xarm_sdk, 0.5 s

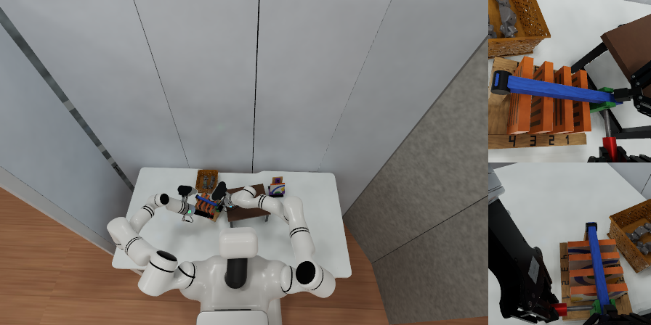R 412 130 113, 23 46 -86, 89 -45 0, 0. L 353 170 100, 14 -56 -81, -34 -80 50, 14. Camera -158 -34 1384, 55 3 -83, 4 -100 -1
right.set_servo_cartesian([411.8, 130.0, 113.1, -180.0, -30.7, 63.2])
right.set_gripper_position(0)
left.set_servo_cartesian([352.8, 170.0, 100.2, 148.6, -17.7, -12.7])
left.set_gripper_position(198)

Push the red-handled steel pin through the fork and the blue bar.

right.set_servo_cartesian([410.5, 127.4, 110.2, -179.8, -30.0, 63.0])
left.set_servo_cartesian([359.5, 165.3, 101.0, 148.4, -17.7, -12.6])
left.set_gripper_position(0)
